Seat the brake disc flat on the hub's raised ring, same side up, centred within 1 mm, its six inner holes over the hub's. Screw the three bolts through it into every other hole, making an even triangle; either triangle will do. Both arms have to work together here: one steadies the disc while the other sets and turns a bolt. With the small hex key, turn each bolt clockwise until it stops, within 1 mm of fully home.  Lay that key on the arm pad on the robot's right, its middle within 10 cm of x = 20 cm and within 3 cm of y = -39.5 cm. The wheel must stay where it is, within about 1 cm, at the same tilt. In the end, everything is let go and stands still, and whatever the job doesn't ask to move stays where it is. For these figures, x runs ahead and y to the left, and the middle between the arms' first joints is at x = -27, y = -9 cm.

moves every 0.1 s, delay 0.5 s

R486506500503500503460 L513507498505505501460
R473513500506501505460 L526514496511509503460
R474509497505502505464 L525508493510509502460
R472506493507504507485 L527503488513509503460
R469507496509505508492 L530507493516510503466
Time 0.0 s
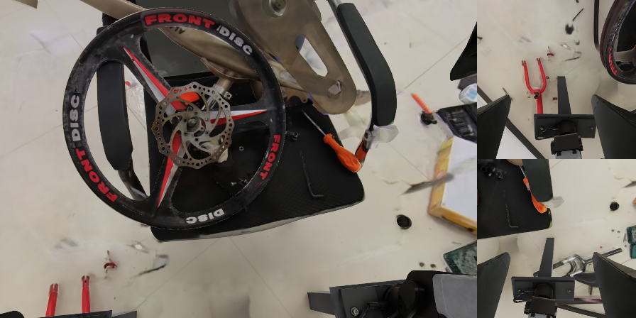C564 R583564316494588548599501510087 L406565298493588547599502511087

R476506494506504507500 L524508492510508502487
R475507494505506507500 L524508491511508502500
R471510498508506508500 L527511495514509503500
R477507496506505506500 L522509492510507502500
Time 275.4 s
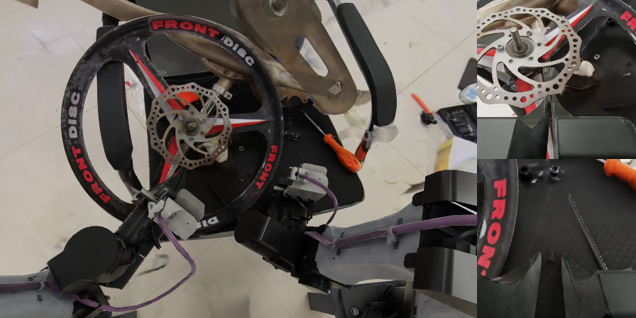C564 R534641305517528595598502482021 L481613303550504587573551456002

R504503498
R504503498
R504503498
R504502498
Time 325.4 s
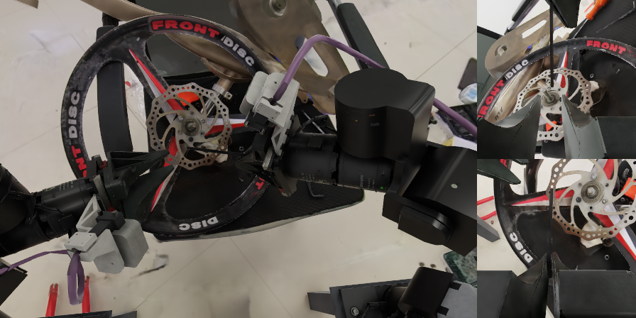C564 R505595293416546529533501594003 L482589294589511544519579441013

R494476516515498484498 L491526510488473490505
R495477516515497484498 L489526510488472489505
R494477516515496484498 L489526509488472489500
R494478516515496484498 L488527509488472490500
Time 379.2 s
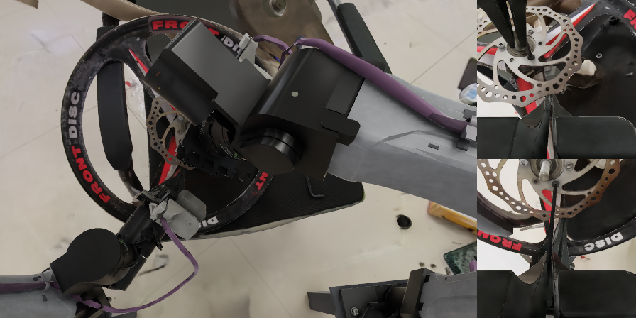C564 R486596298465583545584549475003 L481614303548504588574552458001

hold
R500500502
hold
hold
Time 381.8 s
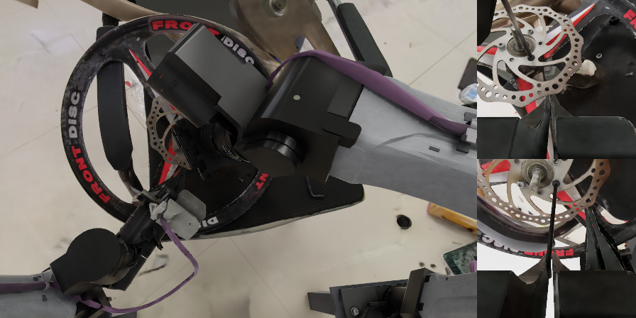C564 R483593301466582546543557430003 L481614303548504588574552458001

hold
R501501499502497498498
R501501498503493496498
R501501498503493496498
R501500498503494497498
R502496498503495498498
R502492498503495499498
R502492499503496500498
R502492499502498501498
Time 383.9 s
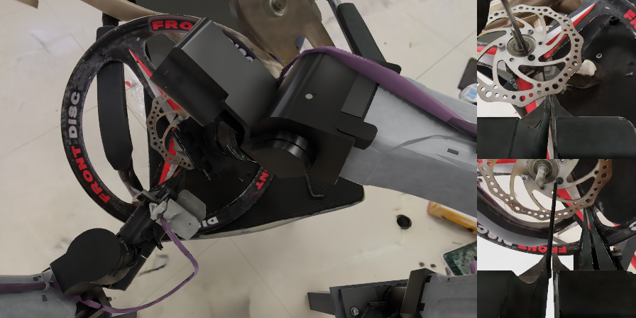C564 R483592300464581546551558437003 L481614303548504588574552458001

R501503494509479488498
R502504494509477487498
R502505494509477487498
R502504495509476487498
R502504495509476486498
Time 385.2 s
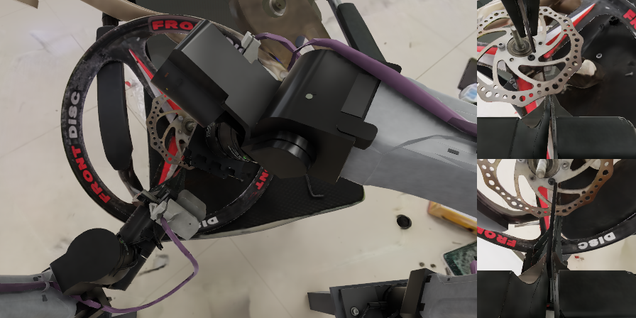C564 R488596297465582545589544488003 L481614303548504588574552458001

R499502502509476487498
R499502502509476487498
R499502503509476487498
R499502503509476487498
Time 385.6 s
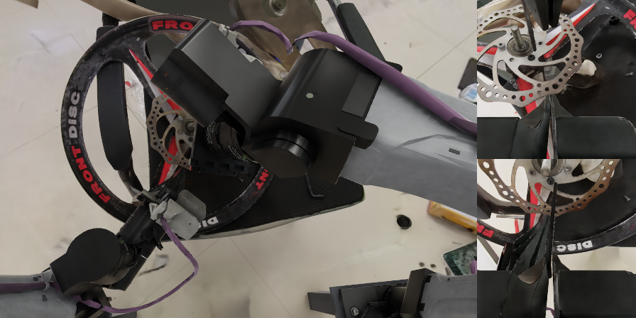C564 R491596297465582544593533512003 L481614303548504588574552458001

R498502504509476487498
R498502504509476487498
R498501504509476487498
R498500504509476487498
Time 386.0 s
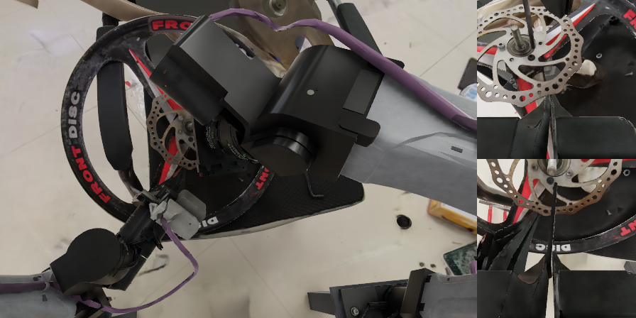C564 R493597297465583544591519536003 L481614303548504588574552458001

R497500505509475488498
R496500505509475488498
R496500505508475487498
R496500505508475487498
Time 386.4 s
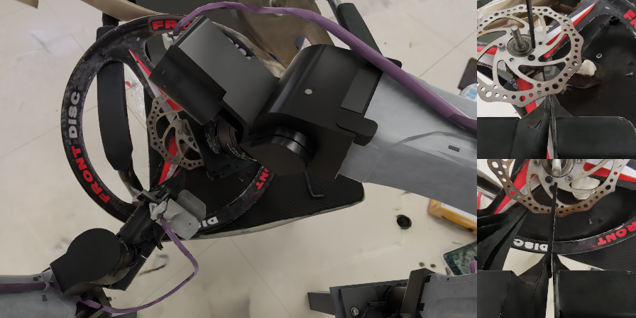C564 R495597298466583543582504556003 L481614303548504588574552458001

R495499506508475488498
R495499506508475488498
R494499504506482491498
R492500503503489495498
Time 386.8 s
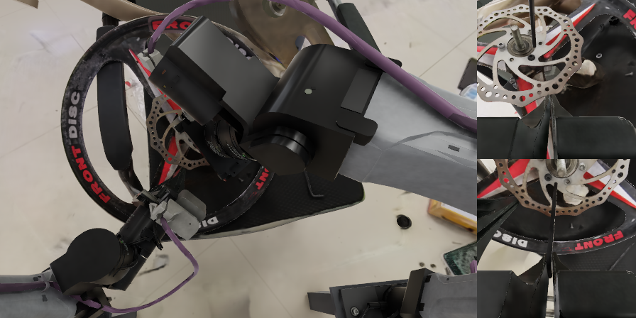C564 R498597299466584543567489574003 L481614303548504588574552458001

R491500501501494498498
R491500500500497499498
R491500500
R491500500
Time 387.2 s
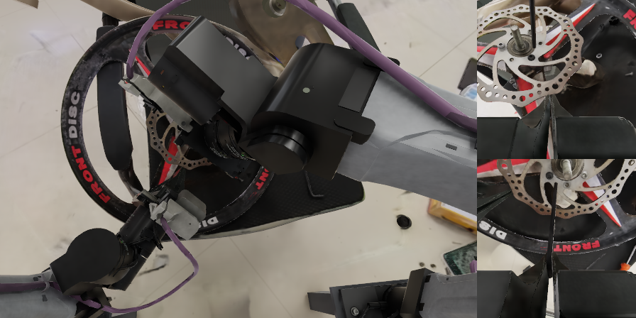C564 R499597301466584542547476585003 L481614303548504588574552458001

R492501499
R495501498
R497500498
hold
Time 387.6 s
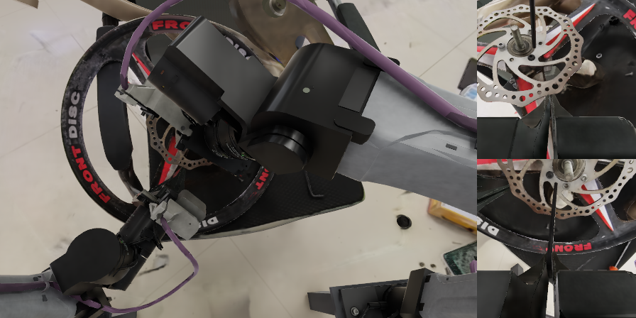C564 R499597302466584542543474586003 L481614303548504588574552458001

hold
hold
hold
hold
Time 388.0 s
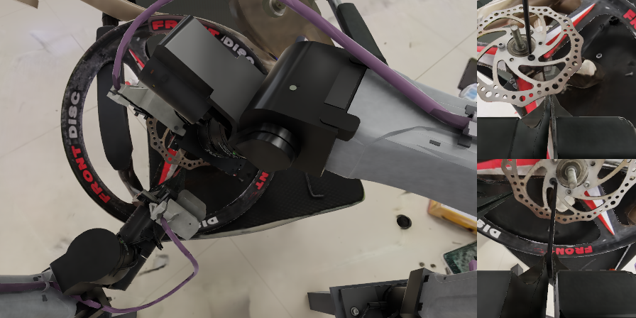C564 R497597302466585541542474587003 L481614303548504588574552458001

hold
R499501500
R499503500
R499502500
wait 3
R500502500500500499498
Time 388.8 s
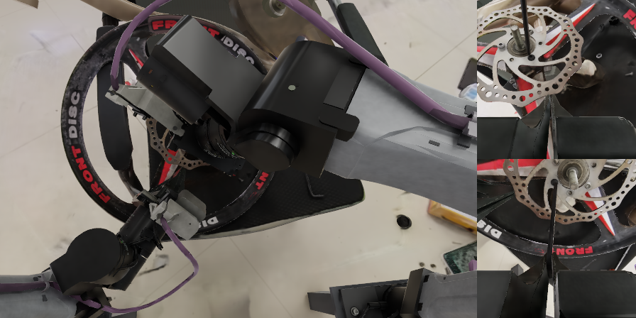C564 R497597301466585541542474587003 L481614303548504588574552458001

R500504500
R500503501
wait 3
R500501501499501500498
R500502501499503501498
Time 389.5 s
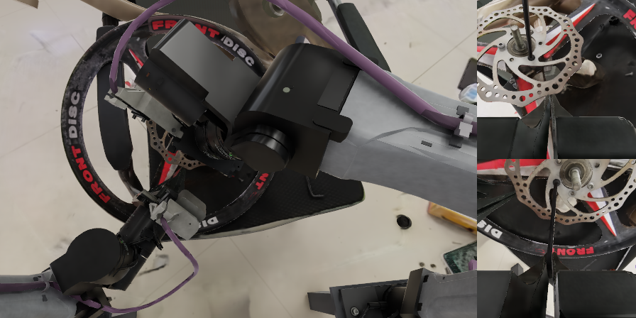C564 R497598301467585541541475587003 L481614303548504588574552458001

R499503501498505502498
R499503501497507503498
R499503500496510505498
R498503499495512506498
R496504498493517508498
R495504497491521510498
R493504496490524512498
R493504496489525512498
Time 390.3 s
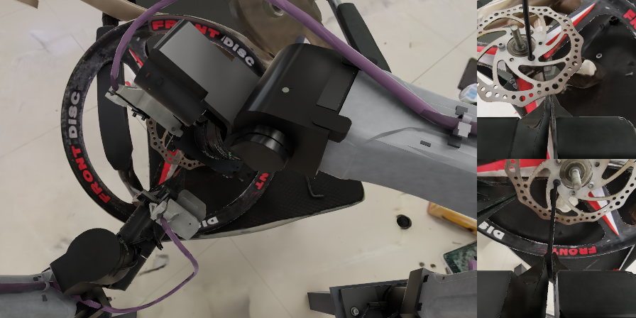C564 R496598301466585541546477586003 L481614303548504588574552458001

R495504498492519509498
R497504500495512506498
R499504501497507503498
R500504501498504501498
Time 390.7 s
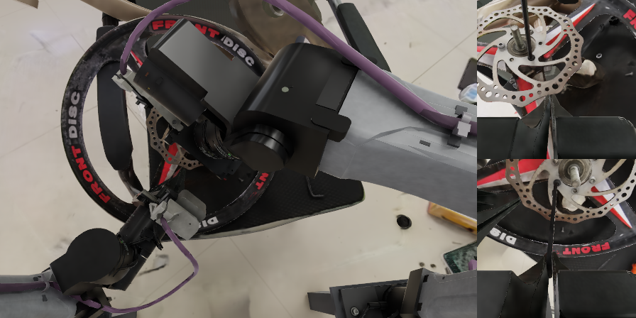C564 R495598300466585541561486578003 L481614303548504588574552458001

R500500500500500500498
hold
hold
hold
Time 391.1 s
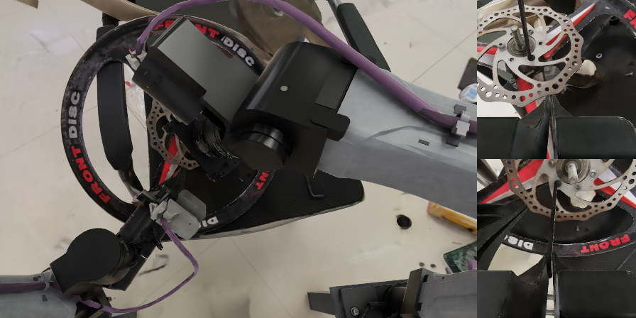C564 R494598299466585541572495569003 L481614303548504588574552458001

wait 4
R502498501502496498498
R503497502504492496498
R504496502506487494498
R504497502507484492498
R505496503508483491498
R506496504508482491498
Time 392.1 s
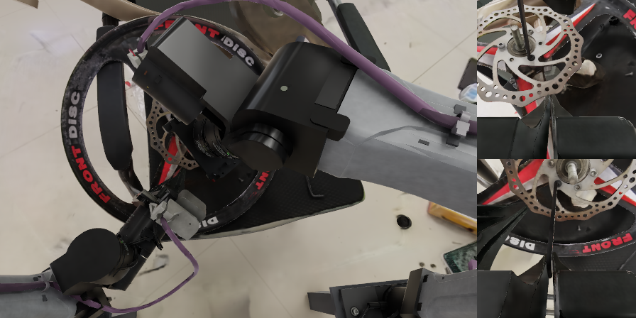C564 R494598299466585541572495569003 L481614303548504588574552458001

R507496505508482491498
R507497505509481490498
R506498503506486493498
R505498502504492495498
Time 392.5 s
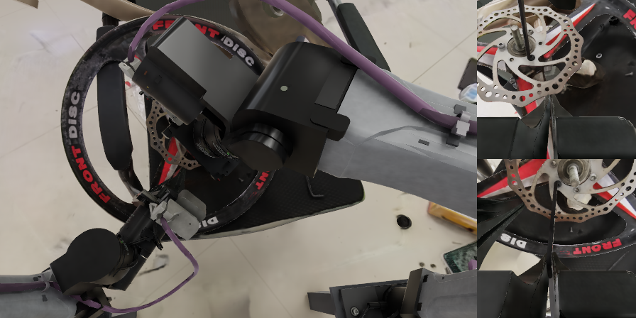C564 R495598300466585541561487578003 L481614303548504588574552458001

R504498500502496497498
R504498500
R504498499
R504499499
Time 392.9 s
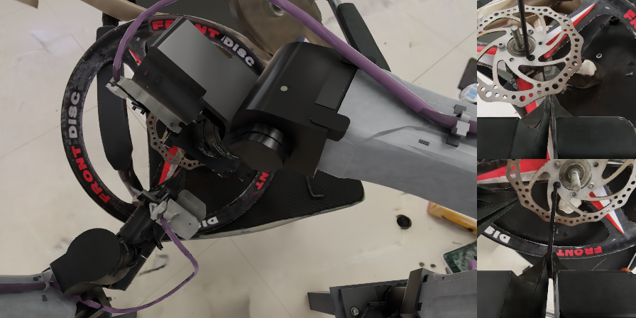C564 R496598301466585541546477586003 L481614303548504588574552458001

R504499499
R503499499
R503499499
R503499500
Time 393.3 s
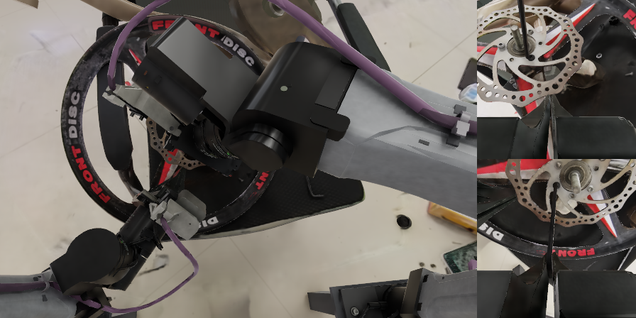C564 R496598301466585541542475587003 L481614303548504588574552458001

R502498500
R502498500
R502498500
R501498500
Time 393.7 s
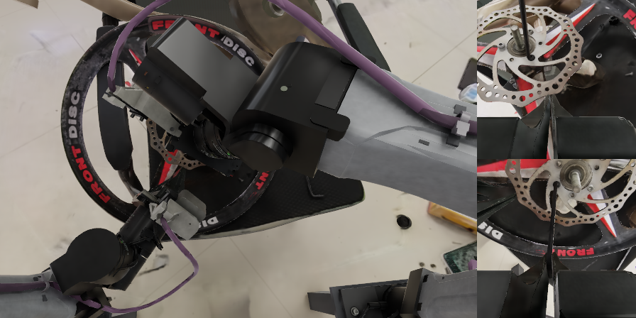C564 R496598301466585541542475587003 L481614303548504588574552458001

R501498500
hold
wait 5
R500502500
R500503500
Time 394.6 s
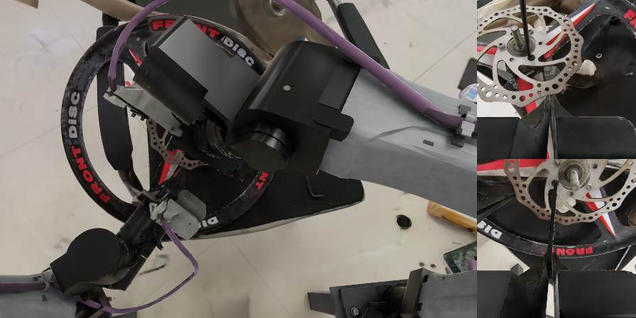C564 R496597301466585541542474587003 L481614303548504588574552458001

R500503499
R500503500
hold
hold
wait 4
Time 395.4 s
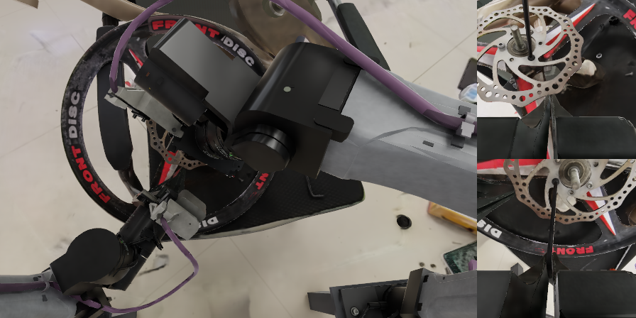C564 R497598301467585541542474587003 L481614303548504588574552458001

hold
hold
R500500500500502501498
R500501502499503501498
R499502502498505502498
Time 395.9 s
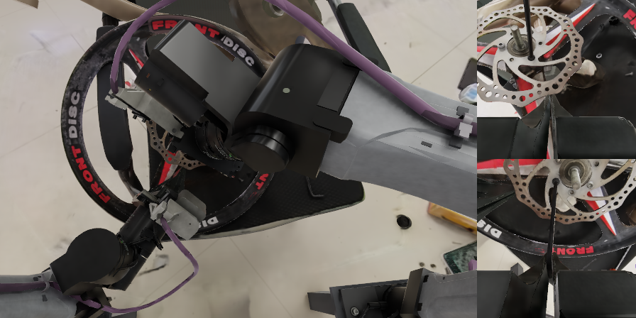C564 R497598301467585541542474587003 L481614303548504588574552458001

R497503502497507504498
R496505501497508504498
R496505500496508504498
R496505500497507503498
R496505501497505502498
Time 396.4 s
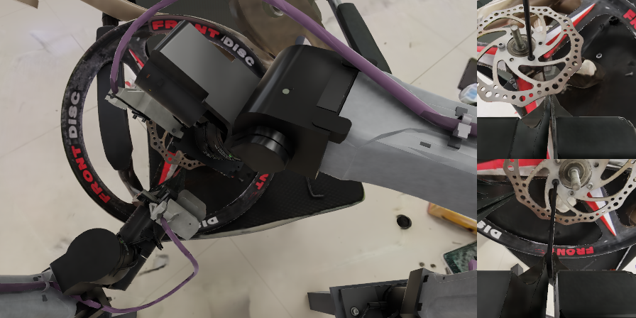C564 R497598301467585541543474587003 L481614303548504588574552458001

R496506502498503502498
R496507503498502501498
R500500500500500500498
hold
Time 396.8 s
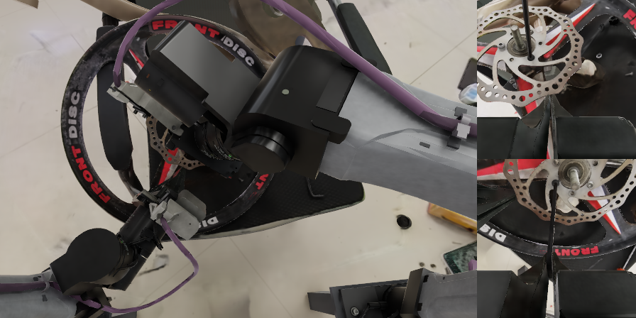C564 R496598301466585542548478585003 L481614303548504588574552458001

hold
hold
hold
hold
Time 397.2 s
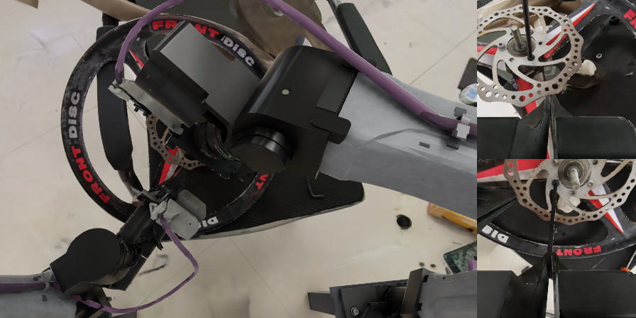C564 R496598301466584542549478584003 L481614303548504588574552458001

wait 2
R500500500499502501498
R499502501499503502498
R498503501498505503498
R497503500497507504498
R497503500496510505498
R496503499495512506498
R495503498493516508498
R494503498492518509498
R494503498492520510498
R493503498491520510498
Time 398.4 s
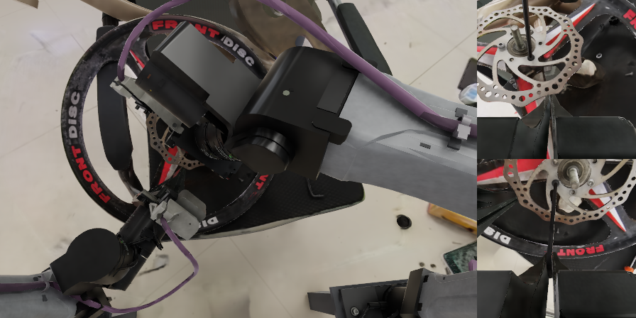C564 R496599301466584542554481582003 L481614303548504588574552458001

R493503499491521511498
R492504500491521511498
R492505501491521511498
R492505501490521511498
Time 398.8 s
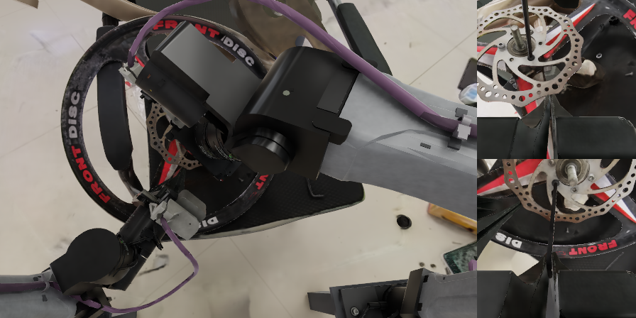C564 R495599299466584542566490574003 L481614303548504588574552458001

R492504501490521511498
R492504501490521511498
R492503501490521511498
R492503502490521511498
